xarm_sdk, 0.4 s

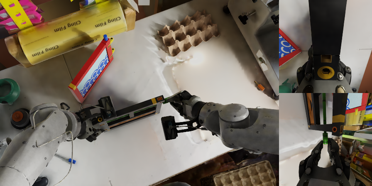R 416 -204 115, 66 36 -65, 72 -6 70, 15. L 434 47 69, -1 -46 -89, -100 3 0, 19. Camera 200 2 1063, 28 -12 -95, -39 -92 0
right.set_servo_cartesian([415.6, -204.4, 115.2, 133.2, -17.4, 102.9])
right.set_gripper_position(103)
left.set_servo_cartesian([434.1, 46.9, 69.4, -179.8, -27.3, -91.8])
left.set_gripper_position(133)

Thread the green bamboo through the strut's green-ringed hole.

right.set_servo_cartesian([415.4, -196.8, 115.1, 133.2, -17.5, 103.2])
right.set_gripper_position(0)
left.set_servo_cartesian([434.1, 47.3, 69.5, -179.7, -27.1, -91.8])
left.set_gripper_position(30)
